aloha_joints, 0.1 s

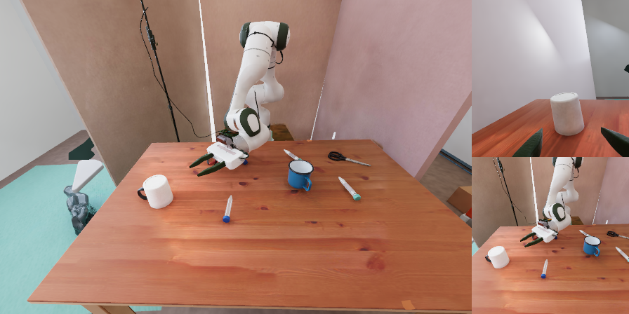R joints 2 12 -21 -135 -132 125 -143, 568 -330 79, 53 -83 -15, -84 -51 -18, 84. Camera 1112 -184 490, -83 1 -55, 3 100 -4
[0.043, 0.203, -0.371, -2.357, -2.312, 2.179, -2.497, 0.99]

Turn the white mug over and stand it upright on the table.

[0.020, 0.232, -0.394, -2.335, -2.389, 2.202, -2.516, 1.00]
